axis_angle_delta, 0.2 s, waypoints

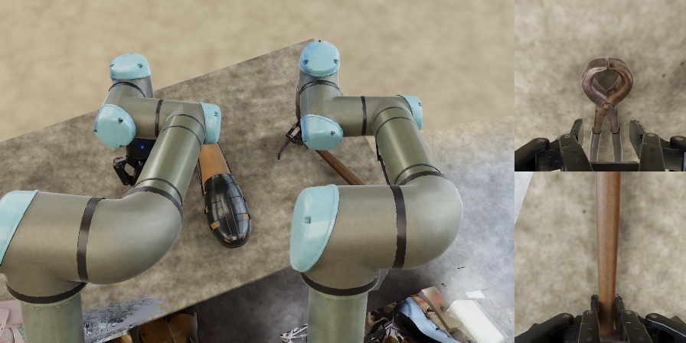R 656 -105 24, -1 1 -100, -65 76 1, 18. L 541 243 25, -42 -5 -91, 13 -99 -1, 52. Camera -120 42 1461, 44 -2 -90, -4 -100 0

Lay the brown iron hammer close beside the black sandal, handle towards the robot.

right position: -1.8 5.4 3.7; rotation: -0.01 -0.01 -1.00 28.8; gripper: 0.0
left position: 1.2 2.1 9.3; rotation: -0.73 -0.54 0.41 0.5; gripper: 8.8
